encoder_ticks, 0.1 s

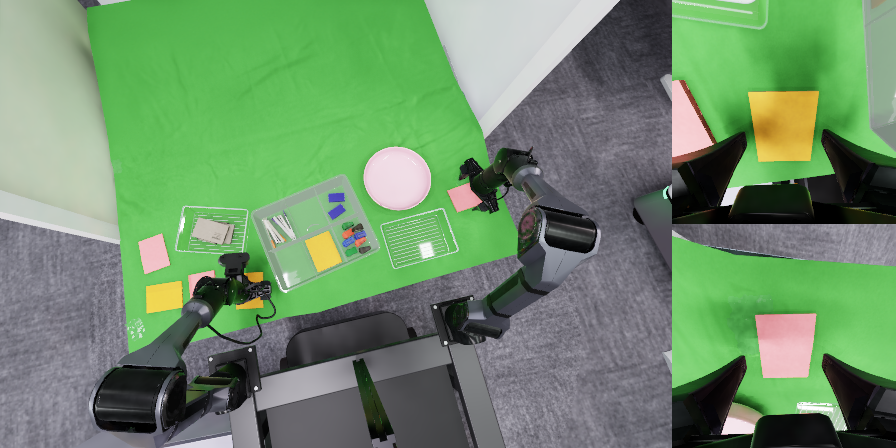R joints -26 116 -69 -1 47 58, 324 -467 32, 1 -1 -100, -99 -10 -1, 95. L joints -16 98 -31 -2 28 -7, 205 240 15, 0 1 -100, -18 -98 0, 95. Camera 142 -2 884, 22 -6 -97, -24 -97 0
1755,3372,1260,2036,2587,2706,95,1868,3162,1697,2030,2367,1969,95

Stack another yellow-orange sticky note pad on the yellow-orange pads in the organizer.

1755,3372,1260,2036,2587,2706,95,1866,3181,1707,2028,2338,1970,95
